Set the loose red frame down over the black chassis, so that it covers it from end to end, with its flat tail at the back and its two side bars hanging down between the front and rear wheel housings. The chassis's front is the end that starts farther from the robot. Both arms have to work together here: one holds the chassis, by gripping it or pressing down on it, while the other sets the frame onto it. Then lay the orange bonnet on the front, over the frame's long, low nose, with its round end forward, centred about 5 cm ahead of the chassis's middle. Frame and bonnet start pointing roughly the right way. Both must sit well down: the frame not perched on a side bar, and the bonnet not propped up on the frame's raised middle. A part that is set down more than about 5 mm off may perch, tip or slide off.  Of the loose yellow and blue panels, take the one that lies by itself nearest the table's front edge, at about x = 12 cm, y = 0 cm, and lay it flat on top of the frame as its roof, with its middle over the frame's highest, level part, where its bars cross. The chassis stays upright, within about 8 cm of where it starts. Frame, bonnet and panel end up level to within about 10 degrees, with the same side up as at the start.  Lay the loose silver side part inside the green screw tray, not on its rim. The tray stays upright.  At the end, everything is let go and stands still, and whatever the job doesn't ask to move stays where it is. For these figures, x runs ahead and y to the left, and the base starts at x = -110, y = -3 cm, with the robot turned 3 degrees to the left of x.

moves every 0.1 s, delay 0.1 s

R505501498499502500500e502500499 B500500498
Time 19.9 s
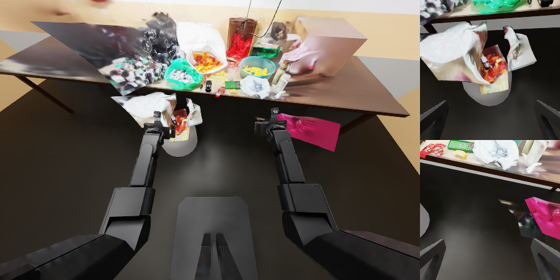C560 R577632353511553584599485497099e581609235 L435635350490554584599516501099e432609232

R517502491495507501500e505499498
R532503482490513503500e511498495
R547499472487518504500e519495492
R554498463485521506500e524494489
R547497458484521509500e524493487
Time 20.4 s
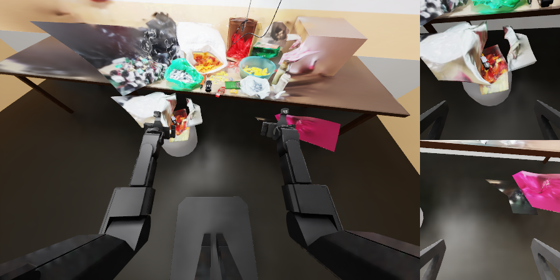C560 R590635345522569568597491478099e584608234 L435635350490554584599516501100e432609232

R535496458485519511500e522493488
R525493463488515510500e520493489
R518494470491511508500e517494490
R511496480495507505500e511496492
R506498491499503501500e505498495
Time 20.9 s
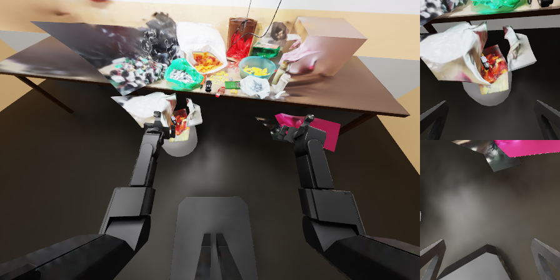C560 R603634327523588542587501451099e593605231 L435635350490554584599516501100e432609232

R503499496
R502501496
R502501496
R502501496
R502501497
R502501498
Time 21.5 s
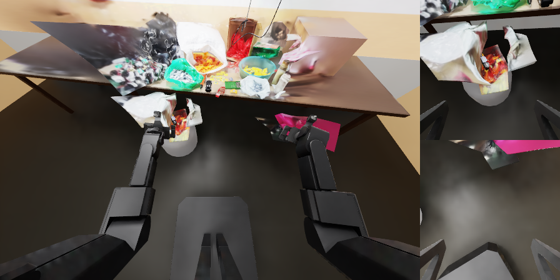C560 R604633325522589541586501450099e594605230 L435635350490554584599516501100e432609232

R502500499
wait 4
B504497504
B508495508
B512492511
B515490512
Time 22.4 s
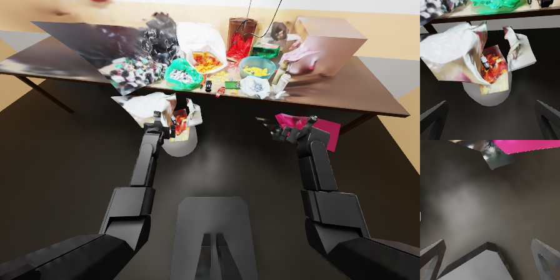C560 R605629325523589540587501450099e595601230 L436631350490554584599516502100e432605232

B517489514
B517488514
B517488514
B517488514
B517488514
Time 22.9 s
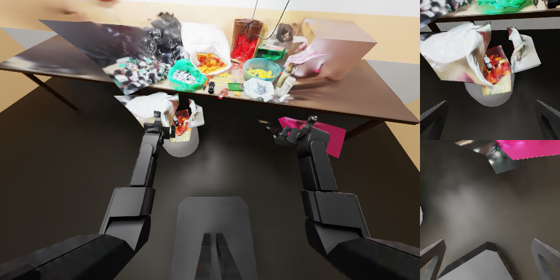C559 R604626330523589540587501450099e594598235 L435628354490554584599516502100e432602237

B517489514
B517489514
B517489513
B517488513
B517488513
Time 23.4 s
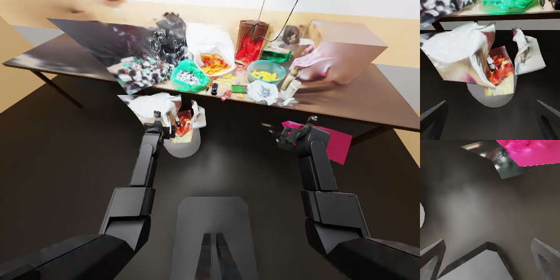C560 R601629326523589540586501449099e590600231 L432630352491554584599516500100e427605235

B517488514
B517488514
B517489514
B517489514
B517489514
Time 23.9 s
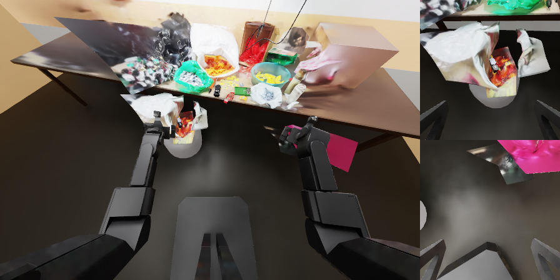C560 R604630326523589540586501449099e594602231 L435632352490554584599516501100e431606234

B517488514
B517488514
B517488514
B517488513
B517488513
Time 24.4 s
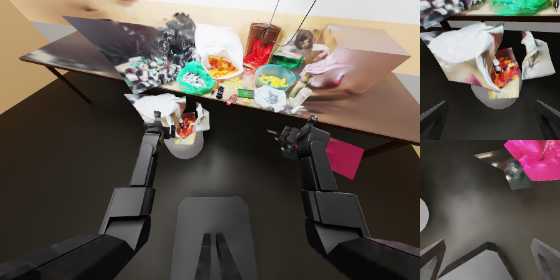C560 R603630326523589540587501450099e593601231 L434631351490554584599516501100e431606233

B517488513
B517488514
B517488514
B517488514
B517488514
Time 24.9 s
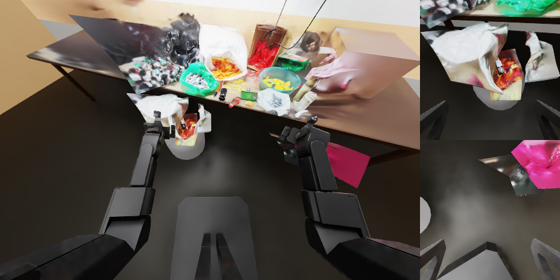C559 R606631327523589541587501450099e596603231 L437633351489554584599516502100e434607233

B517489514
B517489514
B517489513
B517488513
B517488513
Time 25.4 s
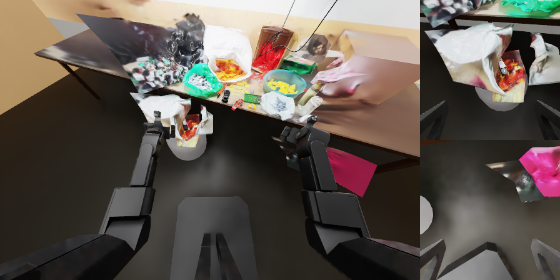C560 R604629325523589540587501450099e594601230 L435631349490554584599516502100e432605232

B517488514
B517488514
B517488514
B517488514
B517488514
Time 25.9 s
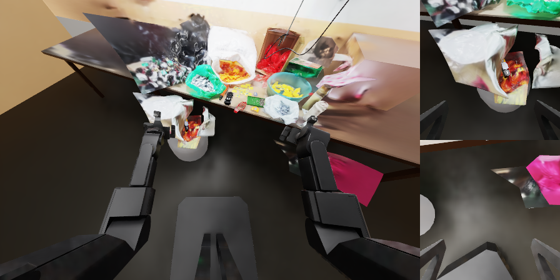C560 R603631324523589540586501450099e592603229 L434633349490554584599516501100e430607232

B517488514
B517488514
B517488514
B517488513
B517488513
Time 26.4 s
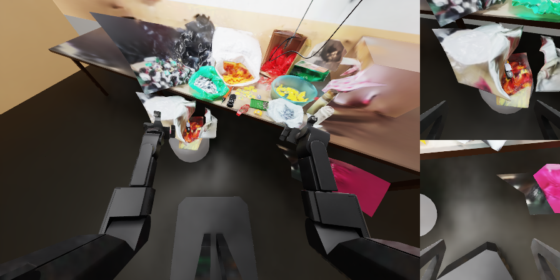C559 R607630325523589540586501449099e596601230 L438631352491554584599516501100e433606234

B517488514
B517488514
B517488514
B517488514
B517488513
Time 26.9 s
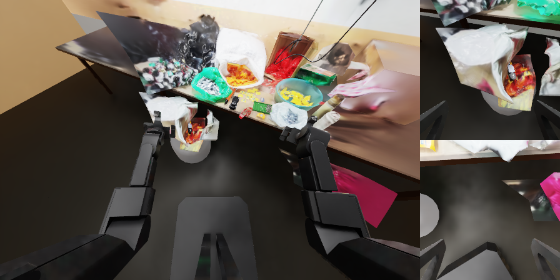C560 R609631323523589540586501450099e599603228 L440633348490554584599516501100e436607230

B517488514
B517488514
B516488514
B516488514
B516488514
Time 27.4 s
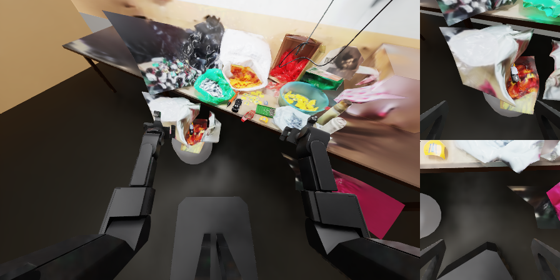C560 R603631328523589540587501450099e593602232 L434632352490554584599516502100e431607235

B517488513
B517488513
B517488513
B517488514
B517488514
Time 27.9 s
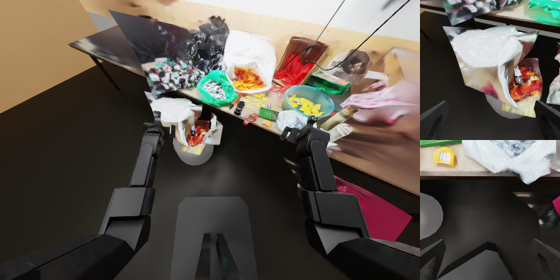C560 R604630325523589540586501450099e594602230 L436632350490554584599516501100e432606232

B517488514
B517488514
B517488514
B517488514
B516488514
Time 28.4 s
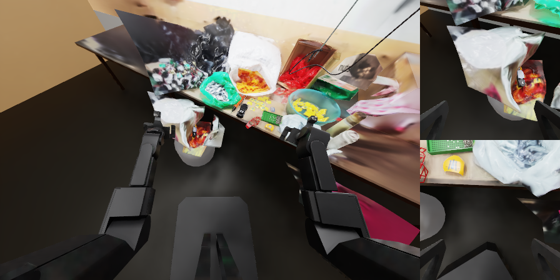C560 R604629324523589540586501449099e593600229 L435630350491554584599516500100e430605233

B516488514
B516488513
B517488513
B517488514
B517488514
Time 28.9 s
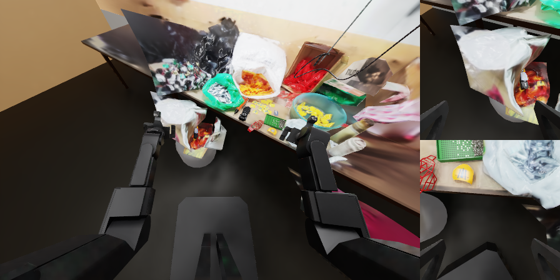C560 R598631324523589540586501450099e588602228 L429632349490554584599516501100e425607231

B517488514
B517488514
B517488514
B516488514
B516488514
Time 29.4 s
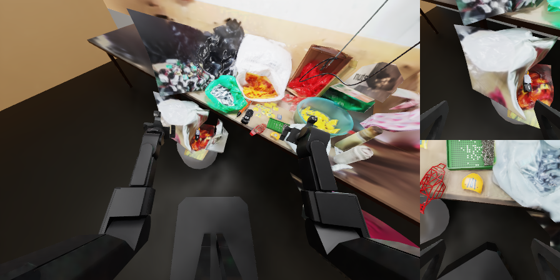C560 R604628326523589540586501450099e594600230 L435630351490554584599516501100e431604233

B516488513
B516488513
B517488513
B517487514
B517487514
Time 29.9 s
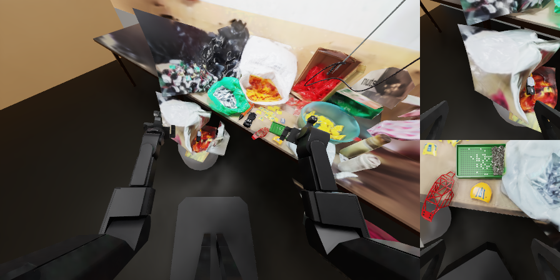C560 R606632324523589540586501450099e596604228 L437634349490554584599516501100e433608231

B517487514
B517488514
B516488514
B516488514
B516488514
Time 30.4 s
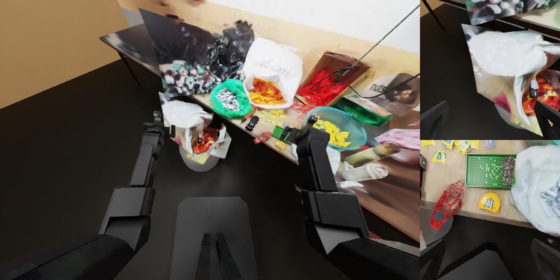C560 R599630327523589540586501449099e588601231 L430631353491554584599516500100e425606236

B516488514
B517488513
B517488513
B517488513
B517488514
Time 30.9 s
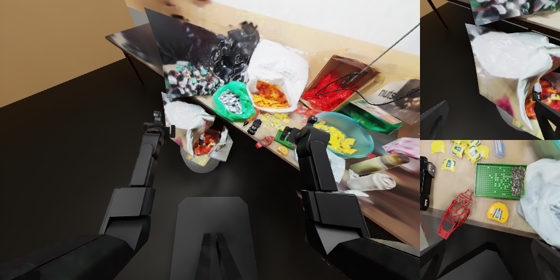C560 R605631324523589540586501449099e594602229 L436632350490554584599516501100e432607232

B516488514
B516488514
B516488514
B517488514
B517488514
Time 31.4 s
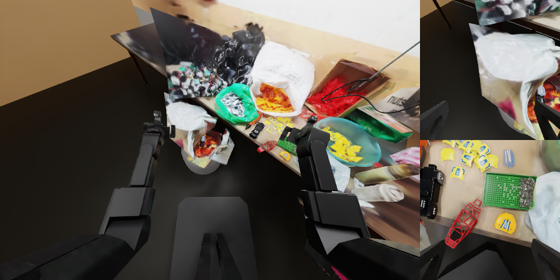C560 R598631321523589540586501449099e587602226 L429632348491554584599516500100e424606230

B517488514
B517488513
B517488513
B517489513
B517489514
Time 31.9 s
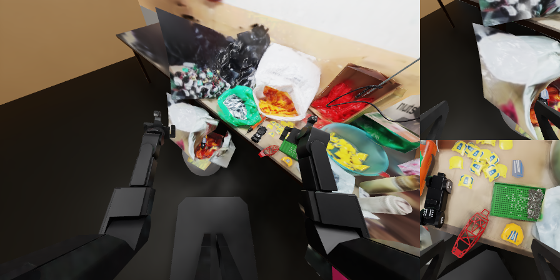C560 R605631325523589540586501449099e594602230 L436632351490554584599516501100e432607233

B517489514
B513492510
B509494506
B506497502
hold
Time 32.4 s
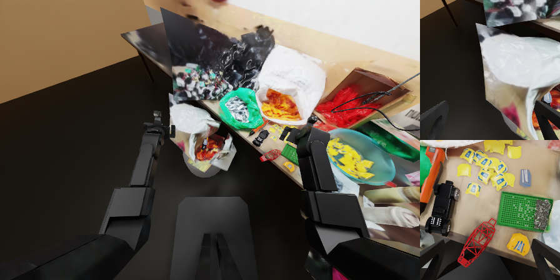C560 R605630327523589540586501449099e594601231 L436631352490554584599516501100e431606235

hold
hold
hold
R499504499499502501472 L507503495501502499476
R498506499498504502472 L515505489501504498476
R495509498497507503485 L524509480501506497489
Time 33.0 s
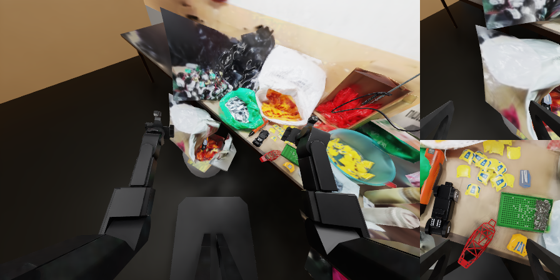C560 R605630326524589540585501448078e594601231 L436631352491553585599516500080e431606234

R492512499496509504500 L533511476502508497500
R488511503498506505500 L528508482501506497500
R486512504498506506500 L529507483501506496500
R488513501497508506500e490503511 L532505482503507495500
R487514502496509506500e489503513 L538509476502508495500
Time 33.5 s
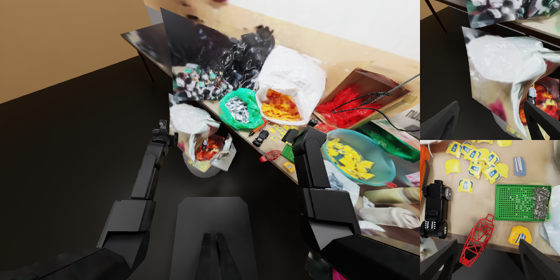C560 R605633324525591532577501437070e591602234 L446634344502549587599513491075e432606226

R488510503497505504500 L529511481500506497500
R487511503498505504500 L528508483501506497500
R486513501497507505500 L530505482503507496500
R484515501496509506500 L536508476502508495500
R487510503497506505500 L527510480499505497500
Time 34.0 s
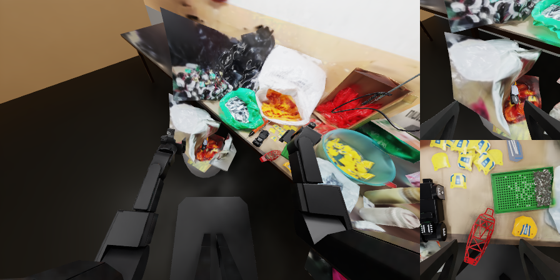C560 R603637323524594524568501427070e588603237 L459637335514545588598509480075e434606218

R488510503498506505500e493501511 L527507482500506497500
R490512501497508505500 L532504481503507496500
R487514502496507506500 L536508476502508496500
R487510504497505504500 L527511479500506497500
R485510503497506505500 L526509482500506497500
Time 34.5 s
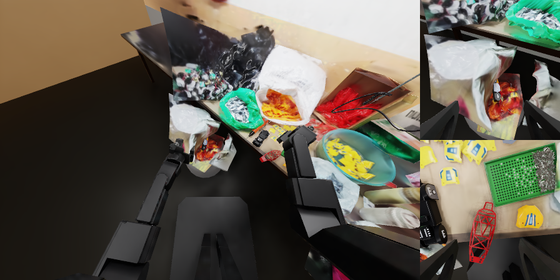C560 R601641322521596517558501419070e585604241 L471640326526541587595505470075e435606212

R486512501497508505500 L529509481501507496500
R486514501497509506500 L536512475501508496500
R487511502497505505500 L526513479499505498500
R488512502497505505500 L527515481499504497500
R488515502497508505500 L531513481501505497500
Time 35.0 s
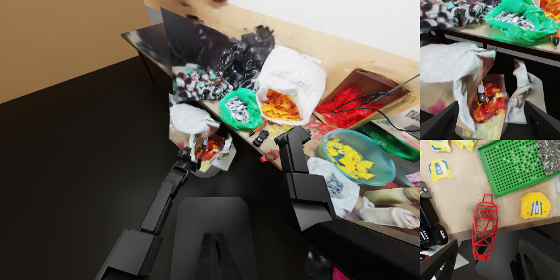C560 R599645321518598510548500412070e582604244 L482642319536536586592503461075e437605208

R485518502497509506500 L538518475499506497500
R485514502497505505500e494500509 L528515480498504498500
R488512502498501503500e499499506 L527516485497502498500
R493510503 L531516487
R496510502 L539519484498502498500
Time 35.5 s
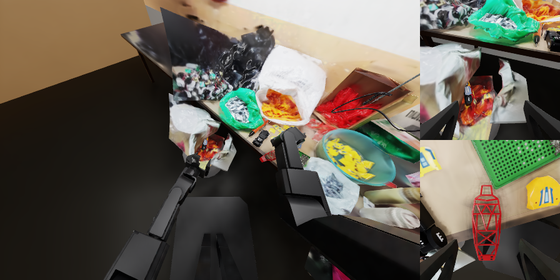C560 R596651321513599505540500408070e579604247 L494646312542533585589502455075e441606206

R495508502 L532515485498502498500
R494507502 L522516494
R495506503 L518515502
R495506503 L521513505
R494505503 L520506508e506505518
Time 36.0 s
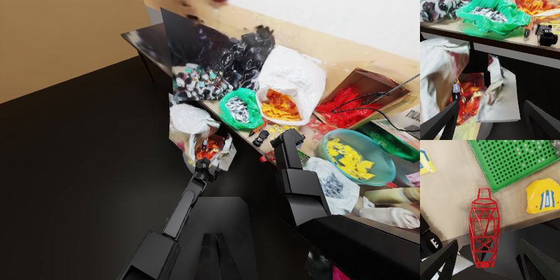C560 R597653321515599505539499408070e579604247 L505653309543534584589500454075e448607207

R493504503e502499504 L516506506e502504517
R493504504e503499504 L514508502
R495503504 L508509502
R500502502 L508507503
R500502503 L509504502
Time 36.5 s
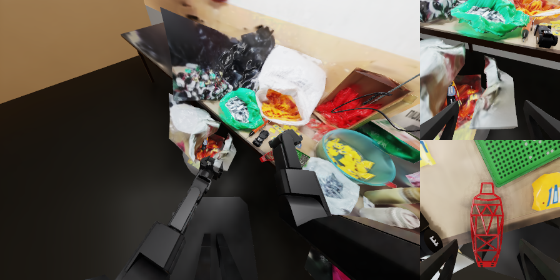C560 R595655321512599505540500408070e579604247 L509655312543534584589500454075e449608212

R500504503 L510501501
R499507503 L508501500e497501508
R498505502 L507501500e496501508
R497502503e503499503 L506502499
R497501504e503499503 L497505500
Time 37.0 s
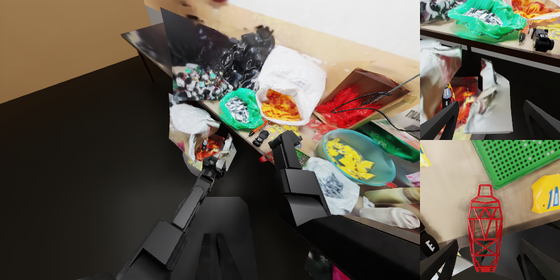C560 R595657321513599505539499408070e579604247 L513654313544533584589498454075e450608214

R500500504 L496505500
R501499503 L497502501
R500500503 L498501501
R501500503
hold
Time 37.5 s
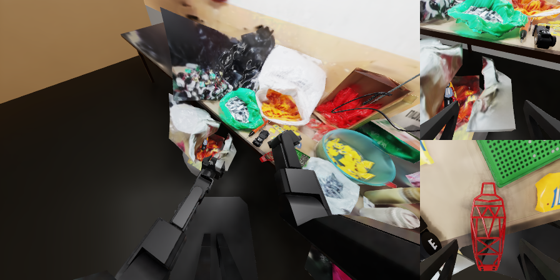C560 R594657321512599505540500408070e580604248 L512655313544534583589500454075e449608215

hold
hold
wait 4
R499504500
R498509500
R496515498500501501500
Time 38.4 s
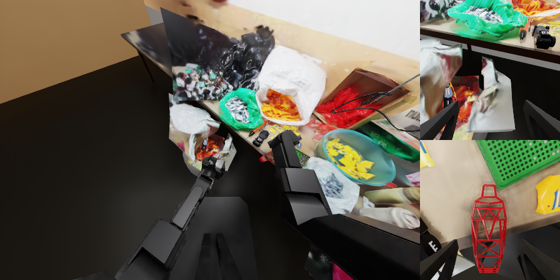C560 R595658322513599505540499408070e580604248 L512655313544534583589499454075e449609215

R493518497
R492514497
R486513498500500504500
R485512500500500504500
R488512498
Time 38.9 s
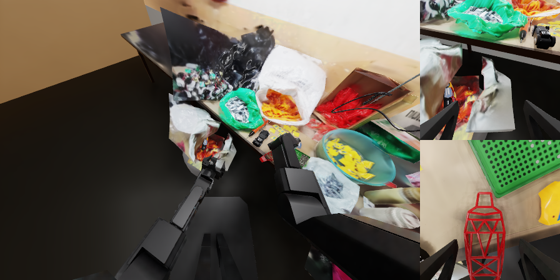C560 R597663321514599506539500408070e579604248 L512655313544534583589499454075e449609215

R488512499
R487511500
R486511499
R486510499
R487508499
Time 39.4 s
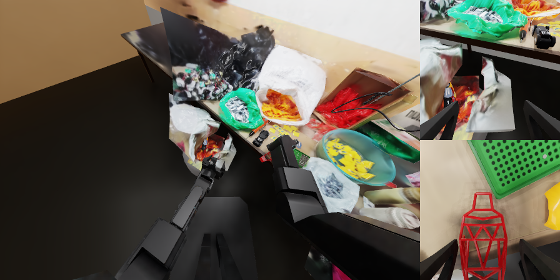C560 R597666321514599505539499408070e578604249 L512655313544534583589499454075e449609215

R487505500
R488503501501500502493
R488503501501500502493
R487503500501500503486
R487503500500500503486
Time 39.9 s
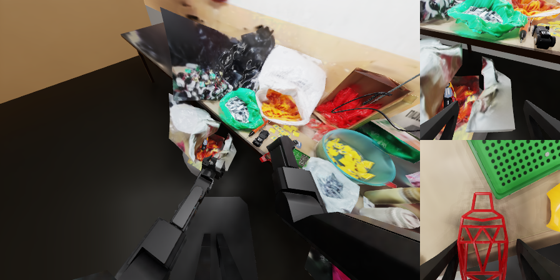C560 R596667321514599505539499408061e577604249 L512655313544534583589499454075e449609215

R491502499500500502486
R497501500500500500486
R497501499500500500493
R497501499500500501487
R497501499500500501493
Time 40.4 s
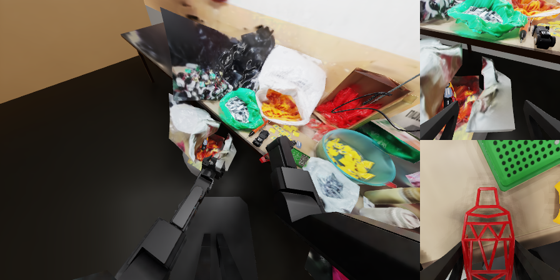C560 R594668321513599506539500408051e576605249 L512655313544534583589499454075e449609215

R498501499500500500493
R499501499500500500493
hold
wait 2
R500495500
R500490500
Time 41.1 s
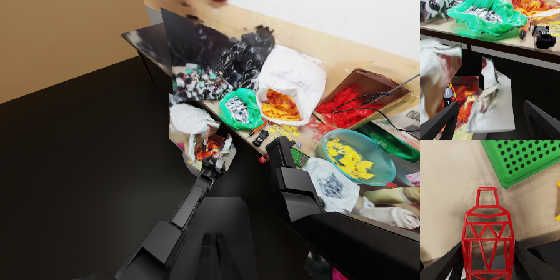C560 R593668321511599505539501408051e575605249 L512655313544534583589499454075e449609215

R503482502
R505478500
R508472499501499497490
R511469497500499497490
R517479497501499496490
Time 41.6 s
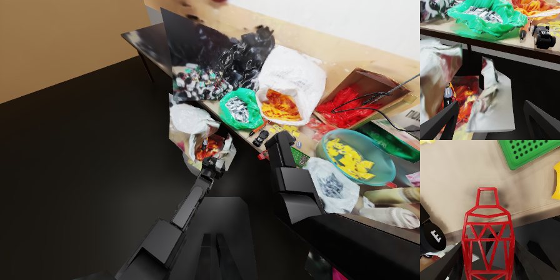C560 R588658322508600505539502408051e576605249 L512655313544534583589499454075e449609215

R519491498501500495490
R513500495500500497490
R511502494499500497490
R511502494
R510501495
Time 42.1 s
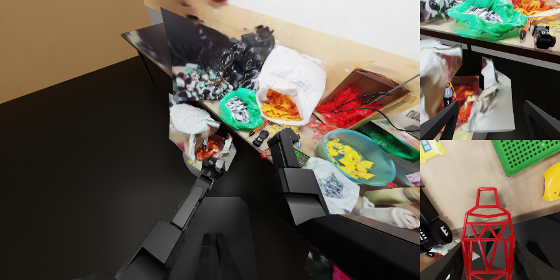C560 R590654323509599507539503408051e579604248 L512655313544534583589499454075e449609215

R510501495
R508500497
R503500499
hold
hold
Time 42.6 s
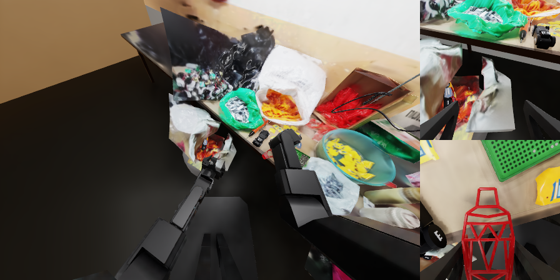C560 R592654321511599506539501408051e581603248 L512655313544534583589499454075e449609215

R500499507501497500490e505498504
R499497522502489500490e518491515
R500493538501480500490e533481528
R507490546501476498490e541471539
R514488546501478497490e542466542
R518493530498484496490e535468533
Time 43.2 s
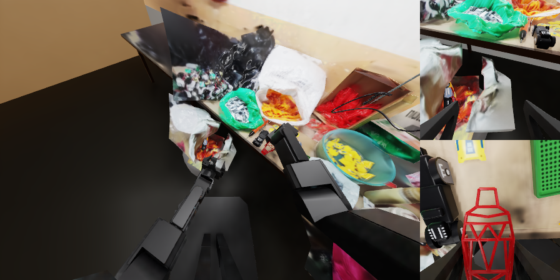C560 R591653334506599511564504423051e592597255 L512655313544534583589499454075e449609215

R516499515497491496490e521478521
R510500507499497498490e508490510
R502499505
R501498505
R501498505
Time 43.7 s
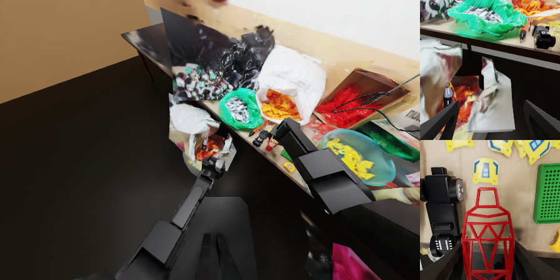C560 R595653338508599510573501432051e601589262 L512655313544534583589499454075e449609215

R501498505
R501498505
R501498505
R500498504
R500499502
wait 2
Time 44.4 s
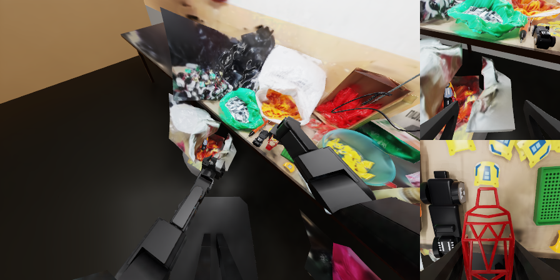C560 R595652339508599510573501432051e601589263 L512655313544534583589499454075e449609215

R491500500500499500490 B504496496
R483500499500498500490 B508493491
R475500500500496500490 B511489487
R471499501501496500490 B513487485
R465500501501496501490 B514486483
R462500500501495502490 B514485483
R464501499501495502490 B514485484
